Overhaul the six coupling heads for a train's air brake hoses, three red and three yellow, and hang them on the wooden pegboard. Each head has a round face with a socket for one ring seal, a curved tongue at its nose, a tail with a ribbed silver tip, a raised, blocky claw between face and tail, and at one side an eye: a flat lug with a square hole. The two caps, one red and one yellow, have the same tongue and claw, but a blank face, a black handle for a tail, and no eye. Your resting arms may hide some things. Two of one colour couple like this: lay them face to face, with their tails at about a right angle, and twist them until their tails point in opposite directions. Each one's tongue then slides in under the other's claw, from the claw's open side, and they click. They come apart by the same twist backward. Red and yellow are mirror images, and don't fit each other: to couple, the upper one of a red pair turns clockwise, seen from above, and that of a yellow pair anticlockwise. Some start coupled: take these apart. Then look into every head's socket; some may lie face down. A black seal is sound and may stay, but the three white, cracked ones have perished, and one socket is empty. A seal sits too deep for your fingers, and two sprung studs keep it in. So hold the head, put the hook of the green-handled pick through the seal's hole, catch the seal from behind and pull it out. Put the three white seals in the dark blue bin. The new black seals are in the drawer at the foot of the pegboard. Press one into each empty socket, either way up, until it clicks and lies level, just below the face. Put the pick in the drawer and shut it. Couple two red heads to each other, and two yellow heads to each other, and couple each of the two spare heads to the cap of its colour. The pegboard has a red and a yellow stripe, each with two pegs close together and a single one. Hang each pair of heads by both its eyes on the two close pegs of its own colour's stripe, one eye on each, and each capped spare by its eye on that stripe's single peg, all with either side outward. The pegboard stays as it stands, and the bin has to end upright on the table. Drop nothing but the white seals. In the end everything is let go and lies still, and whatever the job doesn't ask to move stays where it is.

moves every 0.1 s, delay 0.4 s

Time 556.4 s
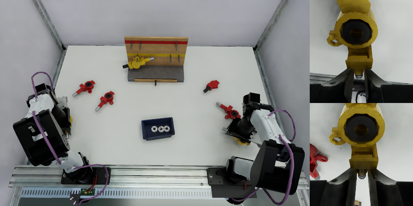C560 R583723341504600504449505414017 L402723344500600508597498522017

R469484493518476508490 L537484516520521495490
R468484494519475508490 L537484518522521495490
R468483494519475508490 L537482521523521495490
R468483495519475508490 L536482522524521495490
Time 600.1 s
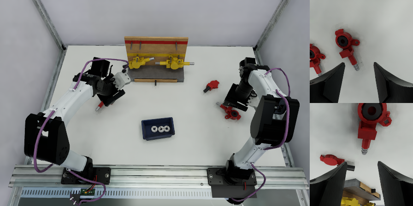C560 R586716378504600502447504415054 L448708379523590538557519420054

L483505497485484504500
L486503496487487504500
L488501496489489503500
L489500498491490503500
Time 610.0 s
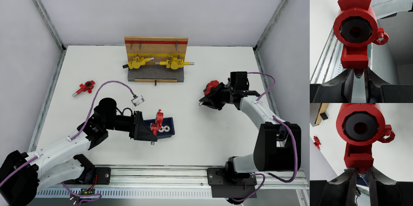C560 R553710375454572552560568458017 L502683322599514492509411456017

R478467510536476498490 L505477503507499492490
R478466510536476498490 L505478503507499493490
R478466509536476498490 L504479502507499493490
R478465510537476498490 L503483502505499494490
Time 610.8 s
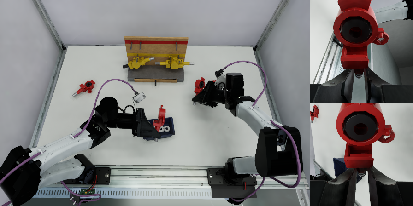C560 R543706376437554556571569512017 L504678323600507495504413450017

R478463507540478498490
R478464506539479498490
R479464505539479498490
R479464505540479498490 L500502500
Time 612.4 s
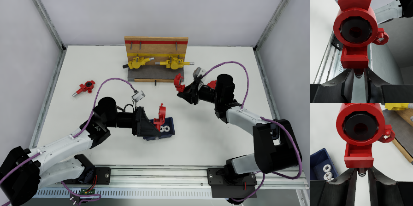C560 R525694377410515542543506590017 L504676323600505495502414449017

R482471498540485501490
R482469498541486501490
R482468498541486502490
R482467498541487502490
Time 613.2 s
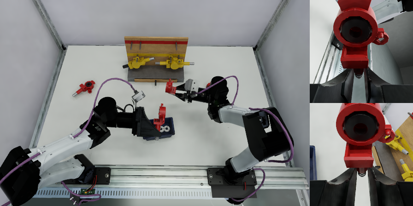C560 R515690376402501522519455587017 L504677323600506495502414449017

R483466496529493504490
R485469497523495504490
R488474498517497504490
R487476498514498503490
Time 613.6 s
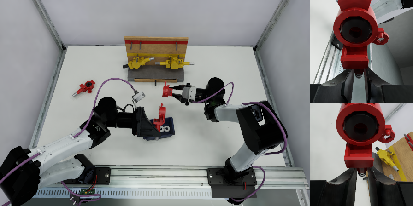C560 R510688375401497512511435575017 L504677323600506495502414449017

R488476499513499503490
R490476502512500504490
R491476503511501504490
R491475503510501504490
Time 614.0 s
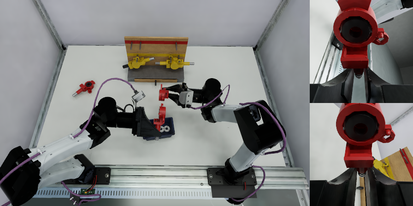C560 R505686372400495506508428569017 L504677323600506495502414449017

R491475503510501504490
R494475504510501504490
R496475506510502504490
R498475506510502504490
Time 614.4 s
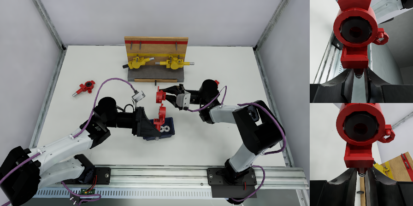C560 R503686370400495505507427568017 L504677323600506495502414449017

R498475506509501504490
R498475505509501504490
R498475505510501504490
R499476504509501504490
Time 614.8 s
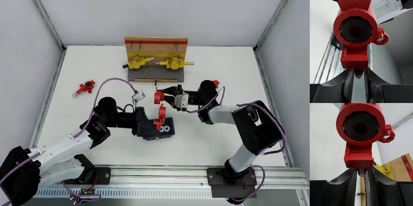C560 R502686370400495506507427568017 L504677323600506495502414449017

R499481502507500503490
R500485500506500502490
R500491500504500501490
R500497499
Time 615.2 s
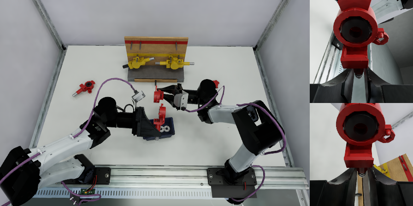C560 R501684371400494506509425565017 L504677323600506495502414449017

hold
R500502500
R500502500
hold
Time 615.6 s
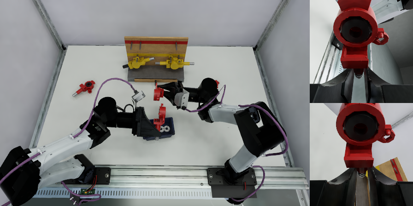C560 R501679372401492506510421561017 L504677323600506495502414449017

R500502500
hold
R500502500
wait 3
R499502496499501499490 L501501505
R498502491499503498490 L503501509
R498502488499503498490 L503501512
R500503487499503498490 L502496512
R502510489497503497490 L501489513504500497490
R503516491495503497490 L501485511505501496490
R503516491495502497490 L502484511506501495490
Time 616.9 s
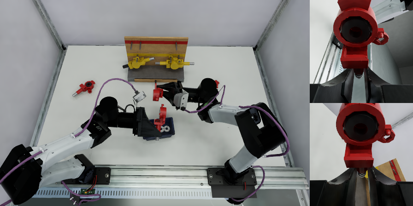C560 R500678370401492506510421560017 L505679324600508494504413451017

R502515490496502497490 L502484512506501495490
R502513491496501497490 L502485511506501496490
R502512492497501498490 L502484508506501496490
R503513495496501498490 L502484505506501496490
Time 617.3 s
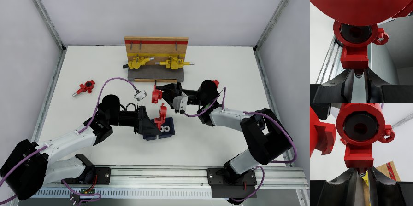C560 R500676367401492508511420559017 L505681327599509494506412454017

R503514497496501498490 L501486504506501496490
R503513497497501498490 L501487504506501496490
R503512497497500498490 L501487504506501496490
R503512497497500498490 L501488504505500497490
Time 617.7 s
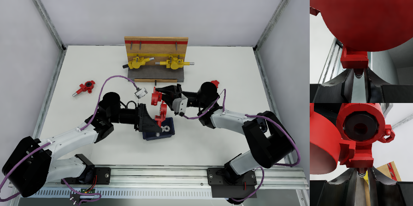C560 R499676365401492508511420558017 L505681329599509494505412454017

R502510497497500498490 L501491503504500498490
R501506498 L500496501
R501503499
hold
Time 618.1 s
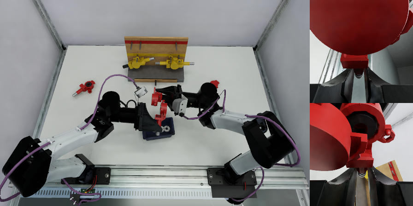C560 R500678365401493509511420560017 L506678329600507494503413451017

hold
hold
hold
R501500497500500501490 L499501502
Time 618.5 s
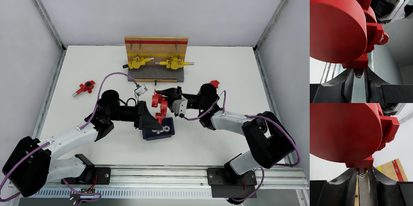C560 R500680365401494509510421561017 L506677330600506494502414449017

R501500494500500502490 L497501504
R501499493 L497501505
R501495494502500503490 L497500505
R501491496504500503490 L499499503497501500490
R501490497505501503490 L499499503496501500490
R501491498506501502490 L500499502494501501490
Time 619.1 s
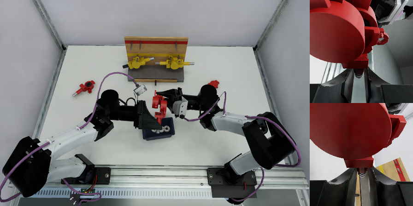C560 R501681363401495509510422562017 L505677331600506495502414449017

R501491498507500502490 L500499502493500501490
R501490500508500501490 L500499502492499501490
R500492500508500501490 L500499502491499502490
R500493500507500501490 L500500503491498502490
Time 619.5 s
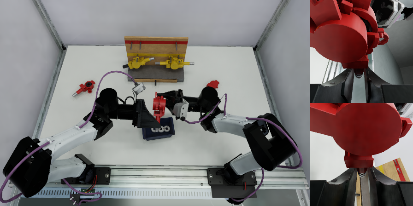C560 R501681362401494510511421561017 L504676331600505494501414449017

R500494500505499501490 L501501504493498502490
R500495499504499501490 L501501504494498502490
R500495499503499501490 L501502504495498501490
R500495499503499501490 L501502504495498501490
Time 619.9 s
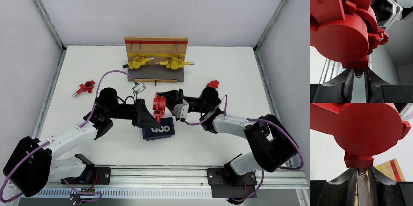C560 R501680362401494510511419557017 L504676331600505492501413451017

R499495498503499501490 L501502504495498501490
R499495498503499501490 L501502504497498501490
R499496498 L501501504
R499497498 L500500503
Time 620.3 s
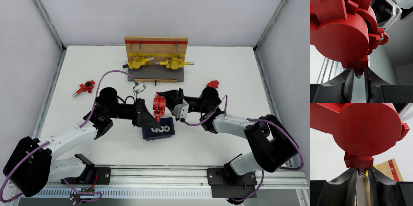C560 R501679363401493511511418556017 L504675330600505492501411454017

R500498499 L500500502
hold
hold
hold
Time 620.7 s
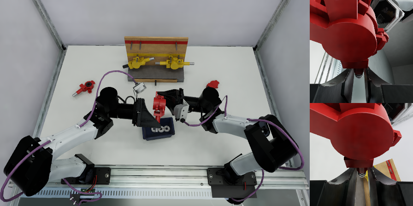C560 R502678363401492511512416554017 L504676331600506492502410457017

R499500498499499501490 L500502501501499500490
R499500497498498501490 L501502501503499500490
R499499497499499501490 L500502501501499500490
R500499498501499500490 L500501501500499500490
R500500498
R500500498
R500500498
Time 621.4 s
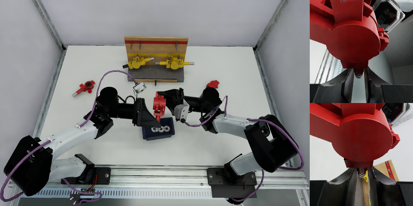C560 R501678362401492510512416553017 L504676331600506493502410457017

R500501498
R500501498
R500501498
R500501498
R500501498
R500501498
R500501498
R500501498
R500501499
hold
R500501498
R500501497
R500500498501499500490 L500499500498500500490
R500499499503499500490 L500498500496500501490
R500498500506499499490 L500497500493499501490
R500496500509500499490 L500495499491499501490
R500495501511500499490 L500493498489499501490
R500494502511500499490 L500492498488499501490
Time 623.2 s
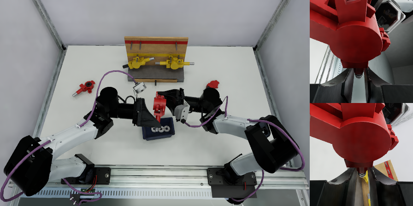C560 R502678362401492510513416552017 L504676331600506493502410457017

R500493502512500499490 L500492498487498501490
R499492503513500499490 L501491498486498502490
R499493502510499499490 L501492499489498501490
R499494502507499499490 L501494500493499501490
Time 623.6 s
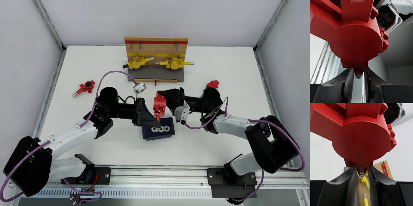C560 R502677363401491511513412545017 L504675331600506493503407464017

R499495502504499500490 L501495501496499501490
R498495501 L501495502
R498496501 L501495502
R498496501 L501495502
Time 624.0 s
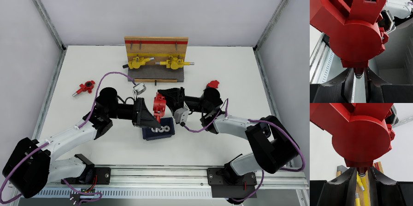C560 R502676363401492511512408537017 L504674330600506493504404474017

R498496501 L501495502
R498496501 L501496502
R498496501 L501496501
R498498500 L501498501
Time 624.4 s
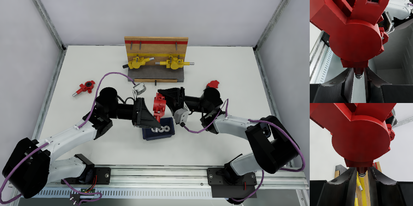C560 R502676363401492511512407536017 L504674330600507493505403475017

hold
hold
hold
hold
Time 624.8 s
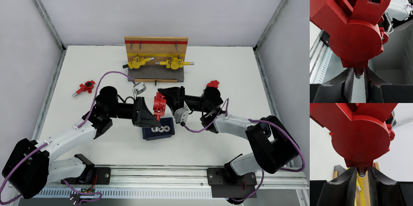C560 R502674364401491510512407535017 L504672330600507493505403476017

hold
R499498501504499499490 L501498500495499500490
R500495502509498499490 L501495499491497500490
R500493502514499499490 L501492499486497500490
R500491502517500499490 L501490498484497501490
R501491501517501499490 L500490498482498501490
R501491501517502499490 L500490499482499502490
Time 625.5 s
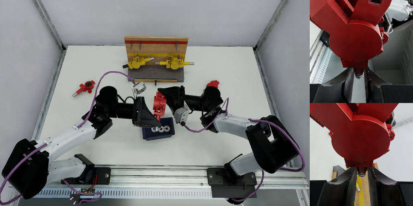C560 R502674364401491509512406533017 L504672330600507493505403477017

R502491501517502499490 L500490500483499501490
R502492501516502498490 L500491500484499501490
R501493500512501499490 L500492500488499501490
R501494499510501499490 L500493500491500500490
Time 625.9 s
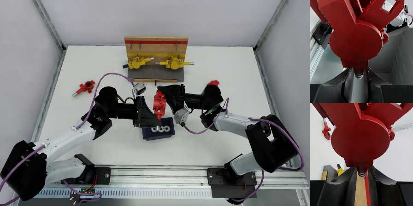C560 R502671364401491507511402519017 L505670330600507495507400493017

R501495499506501499490 L500494500495500500490
R501496498504501499490 L499496499497500500490
R501497498 L499497499
R501496498 L499496499
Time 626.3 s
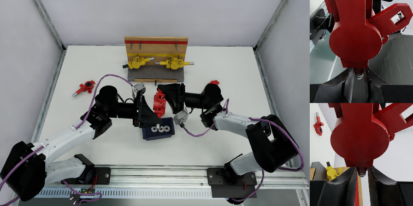C560 R502670365401491507509401506017 L505668330600508496508401506017

R501495498 L499496499
R501495498 L499496499
R501496498 L499496500
R501497499 L499498500
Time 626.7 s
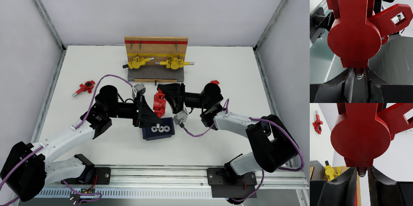C560 R502670365401492507508400505017 L505668330600509496509401509017

L500499501
hold
hold
R500500500501500501538
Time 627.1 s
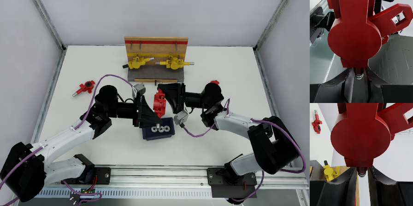C560 R503669365401492508508400503017 L505667329600508495508401508017

R500500500501500501539
R500500500500500501534
R501504505496503500500 L500501494502504500490
R501506505495503500500 L500502494502504500490
R501506505495503500500 L500502494502504499490
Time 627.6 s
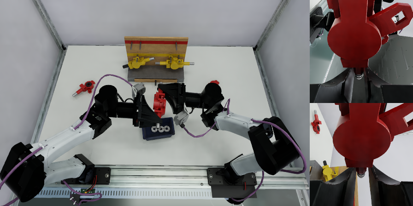C560 R502668364401491506509400501036 L505667330600508497508401510017

R501506505495502500500 L500502494502504499490
R512507503495502500500 L500502495502503500490
R523507502496502500500 L500502495502503500490
R533508501497501499500 L500502501501499501490
R539506501 L499502507500496501490
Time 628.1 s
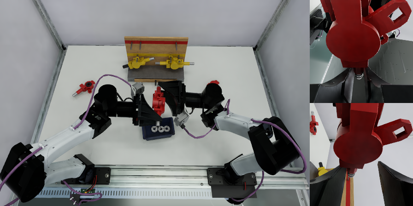C560 R502668364401491505509400499055 L505666331600508499508401512017

R528504501 L498503521498488503490
R515506499 L498505533496481506490
R505506500 L497506544495475508490
R503507502497501499500 L497506549494472509490
